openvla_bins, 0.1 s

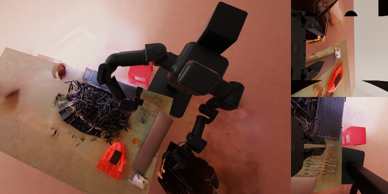R -47 22 1087, 8 -10 99, 96 27 -5, 12. L 177 571 944, -54 73 41, -78 -62 8, 108. Camera 1186, 0 -18 -98

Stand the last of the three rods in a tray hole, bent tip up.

127 130 136 140 132 129 29 128 128 128 128 128 128 255
